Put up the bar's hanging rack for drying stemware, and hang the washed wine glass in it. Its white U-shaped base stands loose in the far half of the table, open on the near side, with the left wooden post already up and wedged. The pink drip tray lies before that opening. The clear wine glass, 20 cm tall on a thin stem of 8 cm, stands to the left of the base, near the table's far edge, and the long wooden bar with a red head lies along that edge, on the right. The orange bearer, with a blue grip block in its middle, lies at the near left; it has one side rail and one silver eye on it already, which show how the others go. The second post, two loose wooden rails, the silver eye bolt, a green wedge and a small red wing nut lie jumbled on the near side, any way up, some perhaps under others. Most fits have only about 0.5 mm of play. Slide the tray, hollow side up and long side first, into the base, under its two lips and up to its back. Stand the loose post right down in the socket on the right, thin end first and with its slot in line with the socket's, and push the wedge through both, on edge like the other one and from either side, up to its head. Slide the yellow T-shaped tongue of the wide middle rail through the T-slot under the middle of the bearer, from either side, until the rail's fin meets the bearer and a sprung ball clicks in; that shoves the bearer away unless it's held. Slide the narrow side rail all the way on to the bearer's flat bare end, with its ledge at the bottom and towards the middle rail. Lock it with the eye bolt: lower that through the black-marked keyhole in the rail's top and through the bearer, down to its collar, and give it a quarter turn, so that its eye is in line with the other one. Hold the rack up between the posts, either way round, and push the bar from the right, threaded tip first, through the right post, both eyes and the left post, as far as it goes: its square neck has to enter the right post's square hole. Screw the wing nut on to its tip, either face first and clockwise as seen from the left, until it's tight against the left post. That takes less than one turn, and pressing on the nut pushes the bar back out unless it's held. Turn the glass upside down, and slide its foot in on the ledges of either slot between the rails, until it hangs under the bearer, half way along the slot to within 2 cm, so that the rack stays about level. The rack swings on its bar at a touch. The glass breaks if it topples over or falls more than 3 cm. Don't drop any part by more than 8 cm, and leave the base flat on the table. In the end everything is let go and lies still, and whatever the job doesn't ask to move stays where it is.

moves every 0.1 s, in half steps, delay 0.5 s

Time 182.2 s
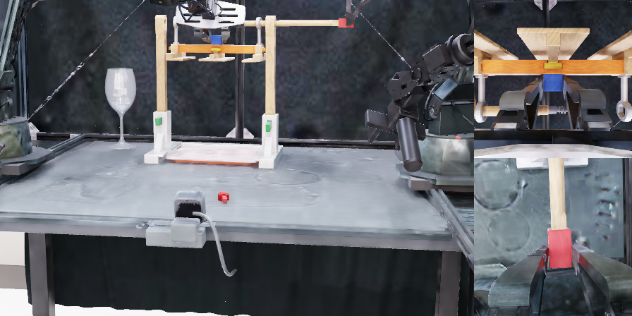C511 R561502647464593507519499598019 L490513661513545588401498516024

R485498504
R486496503
R486496503
R486498503
R485498504
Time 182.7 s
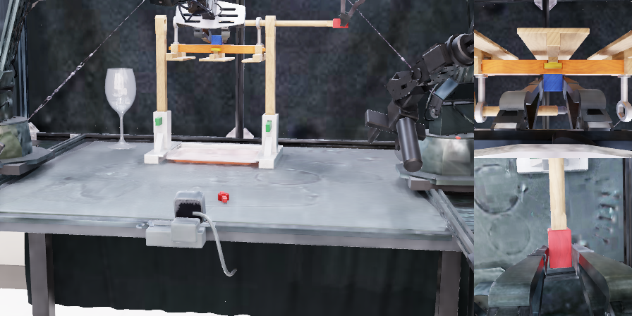C511 R558502648465593507519499598019 L490513661513545588401498516024

R483496503
R486498503
R486496503
R486496503
R486496503
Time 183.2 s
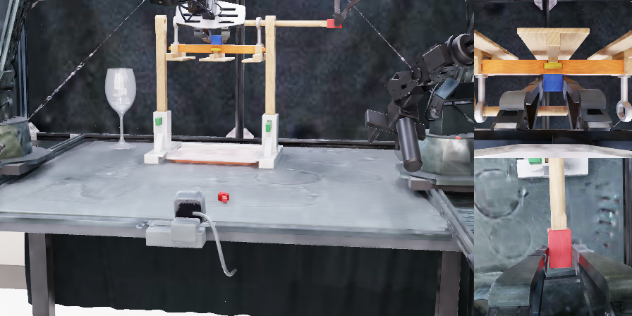C511 R555502648465593507519499598019 L490513661513545588401498516024

R486496503502500504490
R483496503
R484496502
R482496502
R482496502
